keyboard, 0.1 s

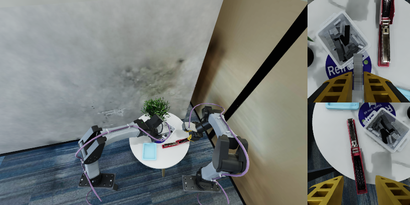R 213 765 357, -54 84 -3, -4 1 100, 42. L 29 795 372, 45 87 21, 24 11 -96, 11. Camera 884, -1 77 64, 100 2 0

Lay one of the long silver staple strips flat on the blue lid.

L> a7 f2 s9 e1 l1 x7
